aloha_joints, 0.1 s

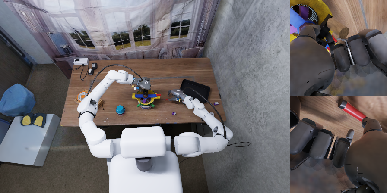R joints -51 -69 -34 -99 -15 5 7, 509 -244 45, 1 29 -96, -100 -3 -2, 27, tips -49 -149 230, -48 -184 232, -17 -148 130, 6 -146 128, 25 -145 122. L joints -2 33 55 -87 54 -60 -24, 509 -25 207, 41 7 -91, 21 -98 2, 15, tips -74 153 217, -76 177 217, -37 148 124, -17 150 123, 3 155 118. Camera -130 -5 1335, 46 -2 -89, -5 -100 -1
[-0.032, 0.577, 0.960, -1.521, 0.940, -1.053, -0.416, 0.16, -0.074, 0.153, 0.217, -0.076, 0.177, 0.217, -0.037, 0.148, 0.124, -0.017, 0.150, 0.123, 0.003, 0.155, 0.118, -0.897, -1.196, -0.594, -1.732, -0.263, 0.091, 0.117, 0.29, -0.049, -0.149, 0.230, -0.048, -0.184, 0.232, -0.017, -0.148, 0.130, 0.006, -0.146, 0.128, 0.025, -0.145, 0.122]

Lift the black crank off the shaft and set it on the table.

[-0.019, 0.604, 0.952, -1.540, 0.925, -1.024, -0.433, 0.00, -0.074, 0.153, 0.217, -0.076, 0.177, 0.217, -0.037, 0.148, 0.124, -0.017, 0.150, 0.123, 0.003, 0.155, 0.118, -0.904, -1.219, -0.578, -1.768, -0.252, 0.086, 0.126, 0.48, -0.051, -0.145, 0.231, -0.050, -0.189, 0.233, -0.017, -0.148, 0.130, 0.006, -0.146, 0.128, 0.025, -0.145, 0.122]
